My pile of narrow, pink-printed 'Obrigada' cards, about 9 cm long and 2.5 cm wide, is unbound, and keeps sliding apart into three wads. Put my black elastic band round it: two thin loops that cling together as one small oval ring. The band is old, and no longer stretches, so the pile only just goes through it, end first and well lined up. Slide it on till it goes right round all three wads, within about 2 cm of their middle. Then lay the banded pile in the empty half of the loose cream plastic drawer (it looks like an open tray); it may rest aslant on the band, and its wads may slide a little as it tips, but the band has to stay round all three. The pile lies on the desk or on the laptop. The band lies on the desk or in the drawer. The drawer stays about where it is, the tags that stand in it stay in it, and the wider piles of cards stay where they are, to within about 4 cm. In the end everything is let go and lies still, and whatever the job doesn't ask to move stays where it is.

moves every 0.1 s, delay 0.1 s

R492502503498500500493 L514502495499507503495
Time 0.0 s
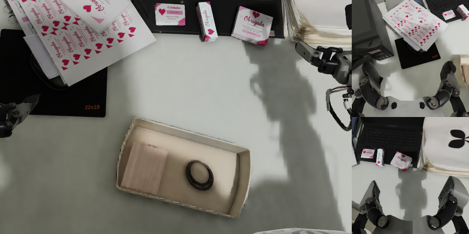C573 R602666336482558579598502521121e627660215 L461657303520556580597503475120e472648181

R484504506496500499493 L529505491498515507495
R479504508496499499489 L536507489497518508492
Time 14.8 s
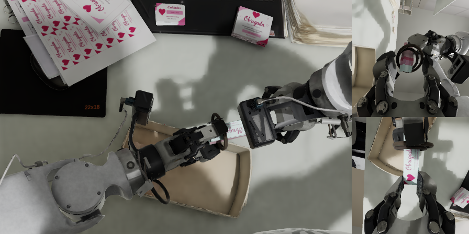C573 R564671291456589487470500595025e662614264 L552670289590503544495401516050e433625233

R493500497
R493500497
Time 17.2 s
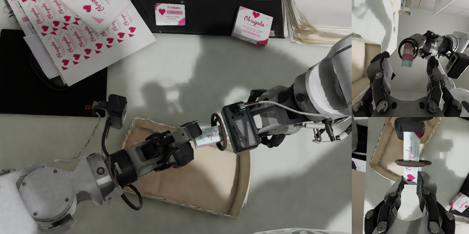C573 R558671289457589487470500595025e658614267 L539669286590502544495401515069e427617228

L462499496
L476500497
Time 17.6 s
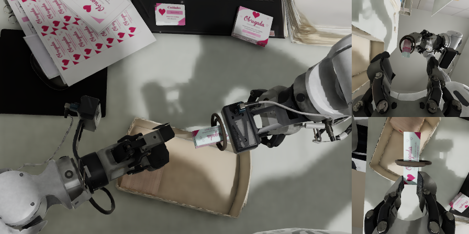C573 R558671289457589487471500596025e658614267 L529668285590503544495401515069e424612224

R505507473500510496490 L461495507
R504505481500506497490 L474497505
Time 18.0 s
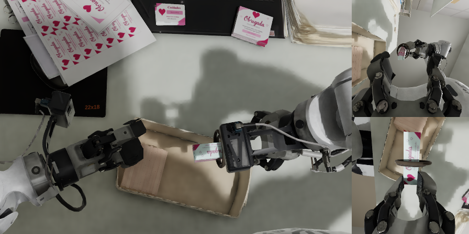C573 R559673280460591494486500599025e661615264 L516666286590502543495401516069e421606220

R505509475499511496490e504499496 L462493508
R503505484500506497490 L475496506
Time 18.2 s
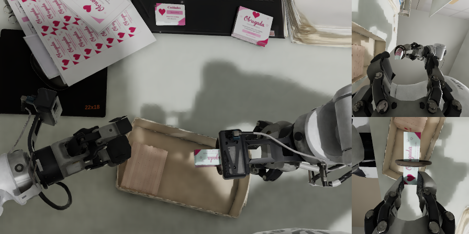C573 R560674277461592496493501600025e661615264 L511665287590502544495401516069e420604219

R503515489500509496490 L489498504
R503527490500515495490 L498498501
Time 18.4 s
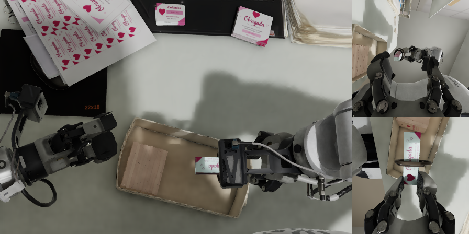C573 R561676274464593500501500600025e661616263 L506665287590503544495401516069e420602218

R502535488499513495490 L499498501
R501536493499509496490 L499499501
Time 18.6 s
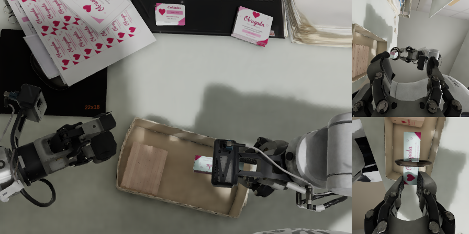C573 R561683272467594504512500599025e660619263 L506665287590503544496401516069e420602218

R501532497499507497490 L499499501
R501527499499503498490
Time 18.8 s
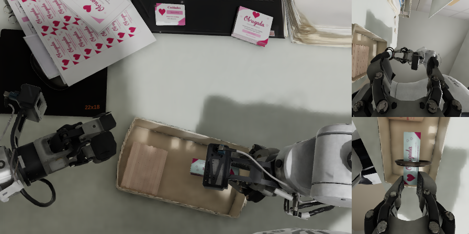C573 R561689272469595505517500599025e659621262 L506665287590503544495401516069e420602218

R501523499
R501520500 Le500503495
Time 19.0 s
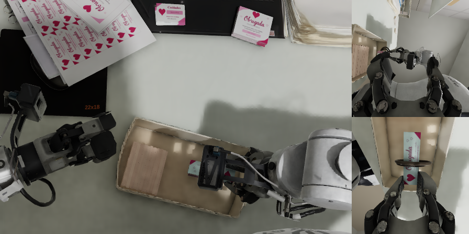C573 R561694272470595505517500599025e658623262 L506665288590503544495401516069e420602218

R501516500 Le500503495
R501513500
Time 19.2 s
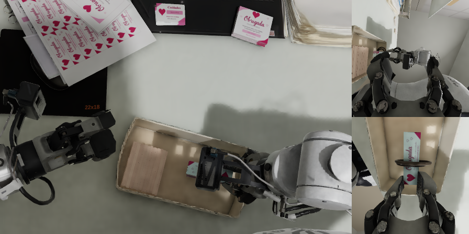C573 R561697271470595505517501599025e657624262 L506664288590503544495401515069e420602217

R501510500
R501509500
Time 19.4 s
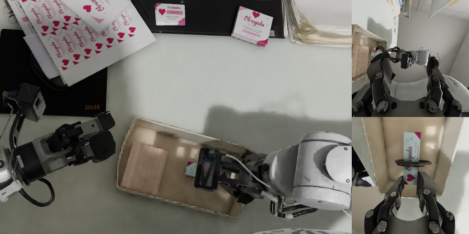C573 R561698271470595505517501598025e657625261 L506665288590503544495401516069e420602217

R501508501
R501508501
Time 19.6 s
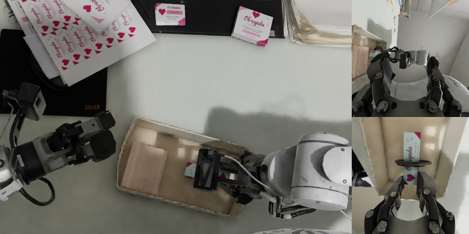C573 R561700271470595505517501599025e657625261 L506664288590503544495401516069e420602217

R501507501
R501507500
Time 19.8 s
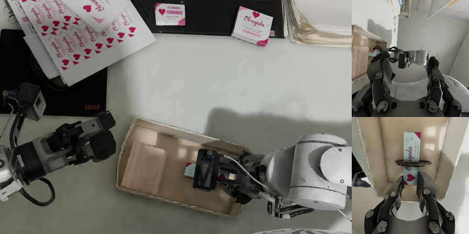C573 R561701271470595505517501598025e657625261 L506665288590503544495401516069e420602217

R501505500
R501503500
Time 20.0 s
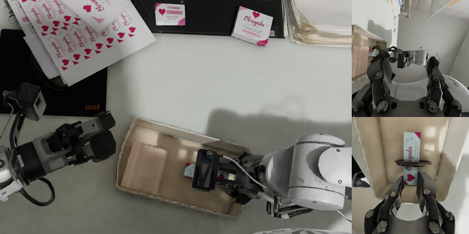C573 R561702271470595505517501598025e657626261 L506665288590503544495401516069e420602217

hold
hold
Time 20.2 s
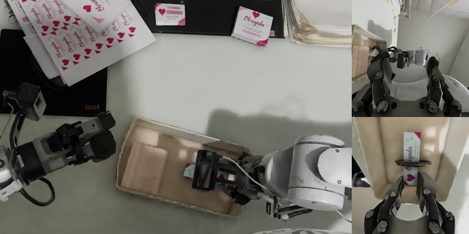C573 R561703271470595505517501599025e657626261 L506665288590503544495401516069e420602217

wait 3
R500503500
R500506500
R500506500
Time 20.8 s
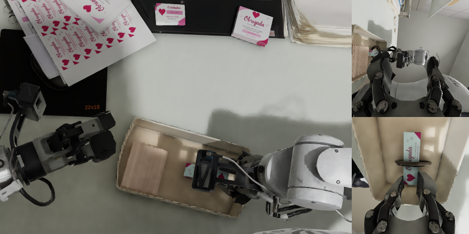C573 R561703272470595505517500599025e657626261 L506665288590503544495401516069e420602217

R500505500
R500505500
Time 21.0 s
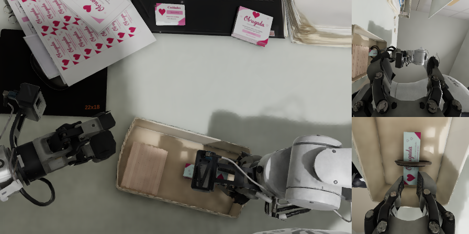C573 R561705272470595505517500599025e656626261 L506665288590503544495401516069e420602217

R500506500
R500505500
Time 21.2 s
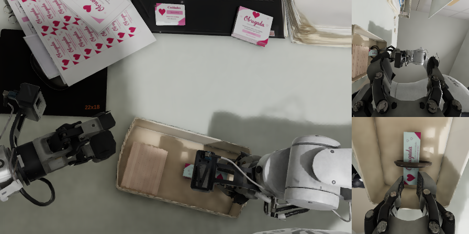C573 R561706272470595505517500599025e656627261 L506665288590503544495401516069e420602217

R500505500
R500500500
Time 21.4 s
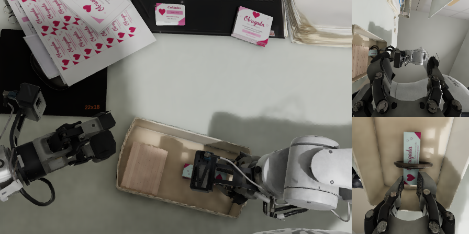C573 R561706272470595505517500599025e656627261 L506665288590503544495401516069e420602217

R500500500
hold
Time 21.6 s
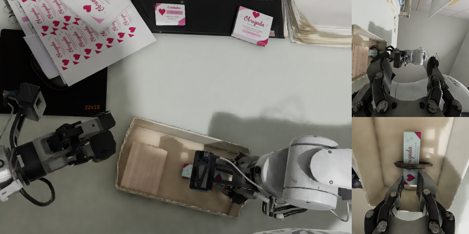C573 R561706272470595505517500599025e656627261 L506665288590503544495401516069e420602217

hold
R500500500500500500514
R500500500500500500514
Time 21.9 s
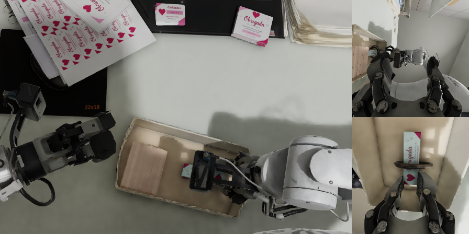C573 R561706272470595505517500599027e656627261 L506665288590503544495401516069e420602217

R501500500500500500511
hold
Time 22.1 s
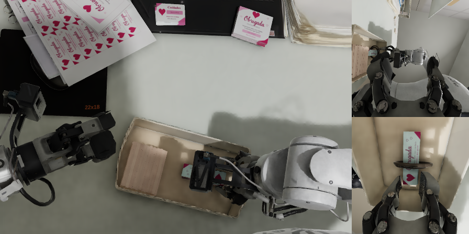C573 R561706272470595505517500599038e656627261 L506665288590503544495401516069e420602217

hold
hold
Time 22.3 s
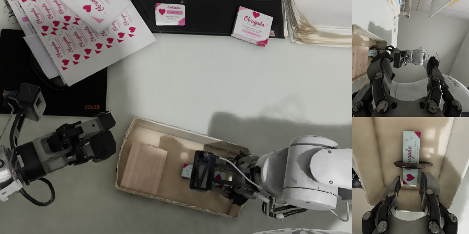C573 R561706272470595505517500599038e656627261 L506665288590503544495401516069e420602217

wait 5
R500477500
R501455499
R500443503
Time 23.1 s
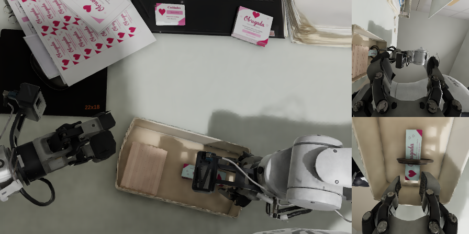C573 R562701271470595504517501599038e657625261 L506665288590503544495401516069e420602217

R501443503
R500465504
